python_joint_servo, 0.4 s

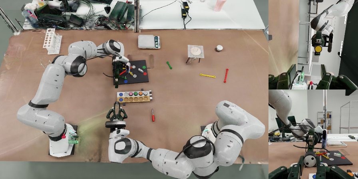R joints 139 72 -55 -88 -37 113 125, 150 145 169, 100 3 0, 3 -100 1, 29. L joints -19 66 -18 -66 -27 54 49, 311 158 150, -100 2 -3, -3 -7 100, 55. Camera -300 28 1286, 45 0 -89, 0 -100 0
right.servo_j([2.425, 1.252, -0.955, -1.532, -0.651, 1.965, 2.178])
right.gripper.move(0.029)
left.servo_j([-0.329, 1.150, -0.317, -1.148, -0.480, 0.944, 0.851])
left.gripper.move(0.055)

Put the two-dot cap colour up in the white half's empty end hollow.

right.gripper.move(0.000)
left.servo_j([-0.295, 1.084, -0.341, -1.256, -0.535, 0.985, 0.892])
left.gripper.move(0.056)
